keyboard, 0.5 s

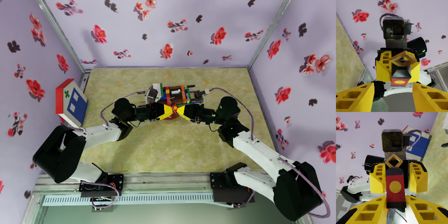R 48 573 337, -98 3 20, 10 94 33, 20. L 5 582 344, 99 -10 6, -8 -94 -33, 44. Camera 847, 0 86 50, 100 0 0

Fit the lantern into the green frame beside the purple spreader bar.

R> x20 L> d10 r1 w1
